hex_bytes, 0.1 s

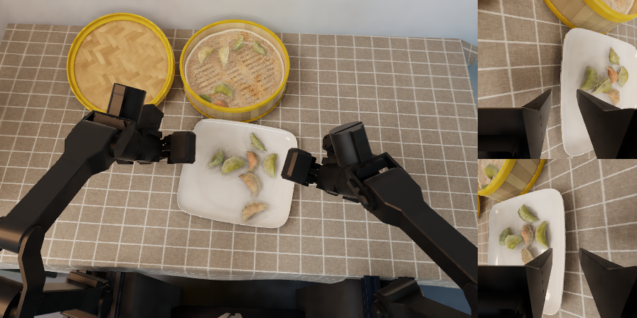R 148 738 265, -38 83 40, 88 47 -13, 33. L -135 737 312, 45 85 26, 89 -43 -15, 32. Camera 801, 1 93 38, 100 -1 0

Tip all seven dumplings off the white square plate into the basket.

7E380280E7FE7E28059DF7EC8078107F97F97FBA05
